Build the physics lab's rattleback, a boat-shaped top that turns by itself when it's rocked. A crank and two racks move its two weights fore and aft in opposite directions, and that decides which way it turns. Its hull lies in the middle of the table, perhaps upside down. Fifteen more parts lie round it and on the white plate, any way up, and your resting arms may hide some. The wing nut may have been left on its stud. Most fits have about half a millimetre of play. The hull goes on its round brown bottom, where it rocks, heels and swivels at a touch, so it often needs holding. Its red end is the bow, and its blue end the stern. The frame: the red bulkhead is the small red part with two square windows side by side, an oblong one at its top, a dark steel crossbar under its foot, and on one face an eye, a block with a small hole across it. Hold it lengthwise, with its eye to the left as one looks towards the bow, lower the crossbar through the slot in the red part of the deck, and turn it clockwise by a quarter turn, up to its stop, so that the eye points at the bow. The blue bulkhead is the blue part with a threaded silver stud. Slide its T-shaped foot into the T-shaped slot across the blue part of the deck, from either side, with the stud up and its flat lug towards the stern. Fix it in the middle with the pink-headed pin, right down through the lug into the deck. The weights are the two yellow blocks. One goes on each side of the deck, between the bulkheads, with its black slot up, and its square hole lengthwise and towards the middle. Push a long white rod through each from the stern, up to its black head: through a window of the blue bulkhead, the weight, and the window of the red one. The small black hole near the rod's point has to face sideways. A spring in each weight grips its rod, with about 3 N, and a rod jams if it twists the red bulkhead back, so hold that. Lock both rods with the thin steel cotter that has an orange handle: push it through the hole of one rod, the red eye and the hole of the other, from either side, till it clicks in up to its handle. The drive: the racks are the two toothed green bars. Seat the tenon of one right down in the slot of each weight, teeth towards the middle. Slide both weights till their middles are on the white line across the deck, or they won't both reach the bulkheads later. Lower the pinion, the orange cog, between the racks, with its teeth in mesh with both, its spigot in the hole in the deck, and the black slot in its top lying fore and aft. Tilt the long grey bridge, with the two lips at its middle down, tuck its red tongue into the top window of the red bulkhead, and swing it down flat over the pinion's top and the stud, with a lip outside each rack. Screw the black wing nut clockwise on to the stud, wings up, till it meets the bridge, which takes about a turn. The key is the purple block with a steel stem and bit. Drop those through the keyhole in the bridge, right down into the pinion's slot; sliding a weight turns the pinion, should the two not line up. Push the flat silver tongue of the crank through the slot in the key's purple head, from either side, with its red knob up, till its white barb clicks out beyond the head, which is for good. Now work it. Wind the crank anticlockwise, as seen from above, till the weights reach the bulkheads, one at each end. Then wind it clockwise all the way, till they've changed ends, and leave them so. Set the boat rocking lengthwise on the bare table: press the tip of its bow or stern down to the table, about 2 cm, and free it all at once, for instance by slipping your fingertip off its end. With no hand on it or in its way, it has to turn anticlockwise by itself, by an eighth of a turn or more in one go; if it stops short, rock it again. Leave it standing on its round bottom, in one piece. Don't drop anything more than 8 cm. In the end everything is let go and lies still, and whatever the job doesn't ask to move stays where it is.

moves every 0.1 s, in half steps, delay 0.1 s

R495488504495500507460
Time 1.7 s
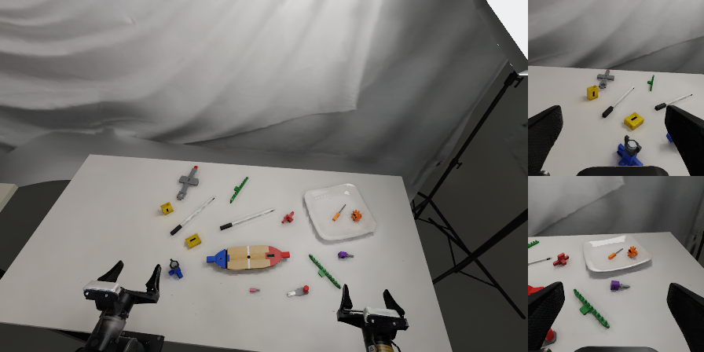C551 R573687309509526596599504490100 L424685321512518598599493489100

R491476509491498513460
R484458521485498523469
R482446531481498529488
R478442546476500534500
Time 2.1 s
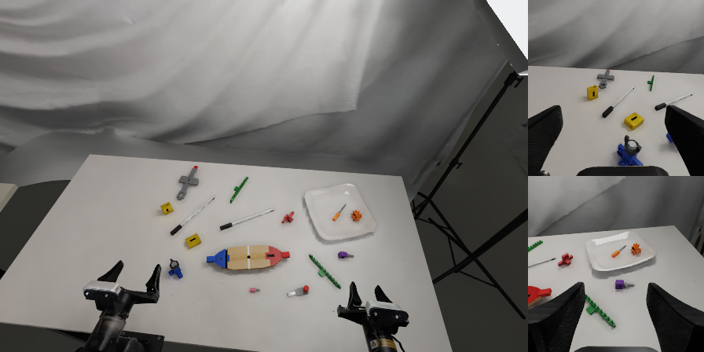C551 R572683311506532594599511490058 L424685321512518598599493489100

R475444557475500535500
R471452568474502533500
R469462573473502531500
R479476557479504521500
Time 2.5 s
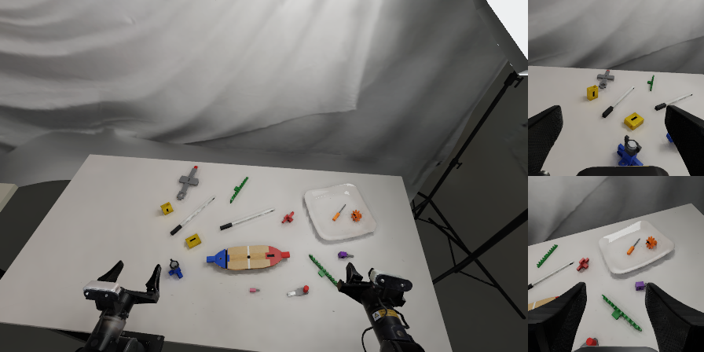C551 R568675320498546589595529488056 L424685321512518598599493489100

R480484559480504519500
R475490568478504518500
R476492565479504517500
R472498570479506517500
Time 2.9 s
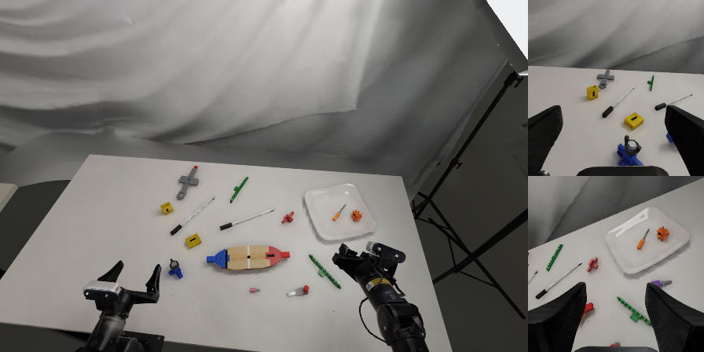C551 R564672330494556583590538481056 L424685321512518598599493489100

R471506572479506517500
R469510573478506515500
R467516574480506514500
R465524573478508513500
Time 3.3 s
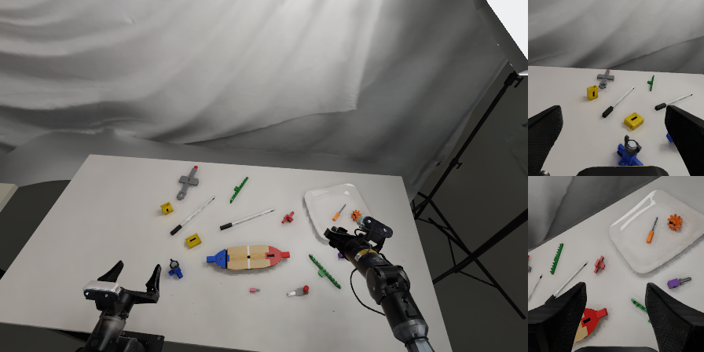C551 R559674342491565575586544473056 L424685321512518598599493489100

R465524570479508512500
R465530569481508511500
R464538567480508510500
R464538562482506509500
